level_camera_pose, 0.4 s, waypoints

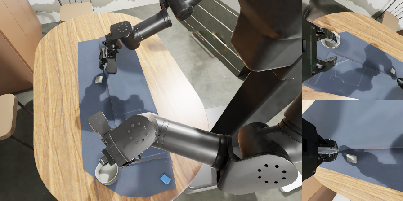R -274 722 744, -37 89 26, -92 -31 -26, 9. L -144 671 212, -25 94 23, 76 5 65, 54. Camera 749, 0 82 58, 100 -1 0
R432680436463589526408469474009 L464668303475594523576505565054

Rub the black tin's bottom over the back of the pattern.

R432680436463589526408470474000 L463672293467592523560502580081
